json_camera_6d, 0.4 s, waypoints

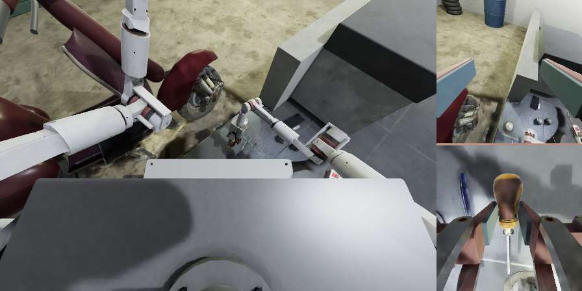R 89 -15 967, -13 52 85, -77 -59 24, 26. L 59 -494 392, 57 -48 67, 81 44 -37, 78. Base. Camera 947, 0 -37 -93
{"right": {"position": [0.089, -0.015, 0.967], "rotation": [-0.619, 0.623, -0.477, -0.774, -0.586, 0.239], "gripper": 0.026}, "left": {"position": [0.059, -0.494, 0.392], "rotation": [0.115, -0.754, -0.646, 0.815, 0.444, -0.373], "gripper": 0.078}, "base": [0.000, 0.000, 0.000]}

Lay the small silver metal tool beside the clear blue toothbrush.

{"right": {"position": [0.089, -0.015, 0.975], "rotation": [-0.620, 0.625, -0.475, -0.774, -0.588, 0.236], "gripper": 0.000}, "left": {"position": [0.059, -0.494, 0.392], "rotation": [0.116, -0.754, -0.646, 0.815, 0.444, -0.372], "gripper": 0.078}, "base": [0.000, 0.000, 0.000]}
